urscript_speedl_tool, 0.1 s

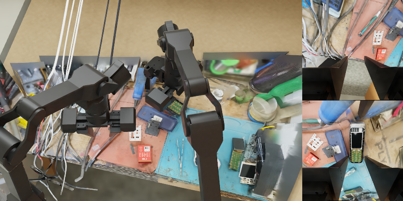R 64 1159 783, 0 100 -1, 64 1 77, 42. L -131 1133 651, 1 100 2, 100 -1 2, 41. Camera 1219, 0 83 56, 100 0 0

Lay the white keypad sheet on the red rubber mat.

speedl(in_tool([-0.012, -0.006, -0.040, 0.00, 0.00, 0.00]), a=5) # right
rq_move(109) # right
speedl(in_tool([0.000, 0.000, 0.000, 0.00, 0.00, 0.00]), a=5) # left
rq_move(132) # left
